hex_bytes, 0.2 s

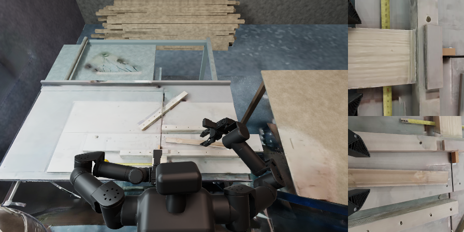R 177 1079 554, -50 86 4, 9 0 100, 55. L -91 1155 375, 0 93 37, 100 0 -1, 106. Camera 1191, 0 83 56, 100 0 0

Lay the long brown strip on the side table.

7F57FF7F77FB7F88067F27F98008018018137FE000
